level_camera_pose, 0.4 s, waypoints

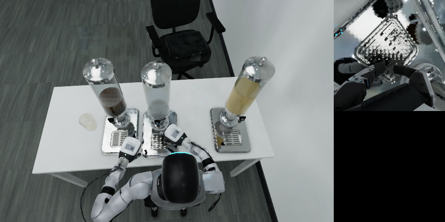R -21 1106 423, -45 88 12, -66 -42 62, 15, tips 11 116 167, 7 152 174, -1 112 104, -22 117 102, -41 127 102. L -148 1054 348, 36 91 19, 29 -30 91, 53, tips 13 101 166, 19 175 178, 17 112 102, 38 117 97, 57 126 94. Camera 1145, 0 87 48, 100 0 0
R495777356455588512434458562015t500500500i500500500m500500500r500500500l500500500 L463764337536591519529470591053t500500500i500500500m500500500r500500500l500500500

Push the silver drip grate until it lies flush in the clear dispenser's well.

R499770355456589512435459564019i500501500 L463764337536591519529470591060t500501500i500499500
